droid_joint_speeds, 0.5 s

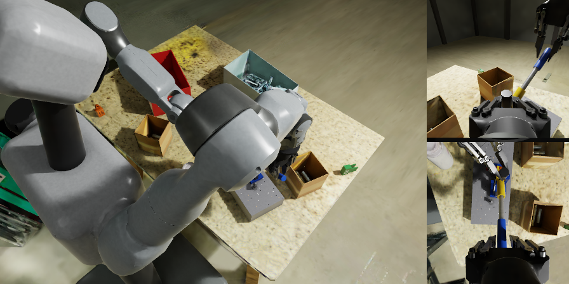R joints 97 70 -145 108 80 -22 -43, 450 -265 232, 13 -4 -99, 97 -18 13, 31. L joints 135 62 -79 -109 -97 -7 -13, 488 -126 178, 44 -78 -45, -87 -49 0, 22. Camera -48 -480 1045, 43 44 -79, 71 -70 0

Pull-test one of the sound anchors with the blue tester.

[0.04, 0.00, 0.00, 0.06, 0.01, -0.02, 0.02, 0.64, -0.01, -0.02, 0.01, -0.06, 0.02, -0.01, -0.04, 1.00]
